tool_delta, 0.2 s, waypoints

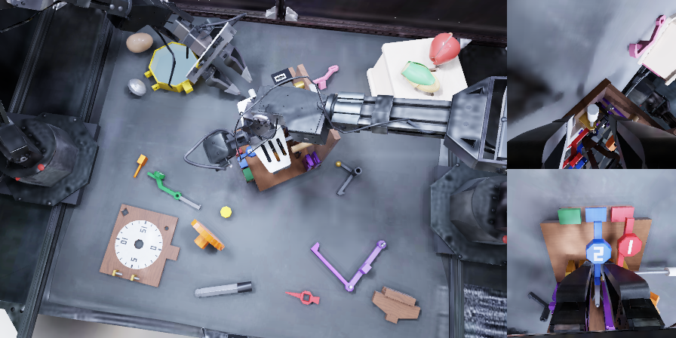R 17 668 203, 0 100 0, -39 0 92, 6. L -36 669 354, 75 48 -46, 64 -71 30, 34. Camera 718, -1 97 23, 100 1 0

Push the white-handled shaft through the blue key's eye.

R500501511499499499494 L500500500500500500501
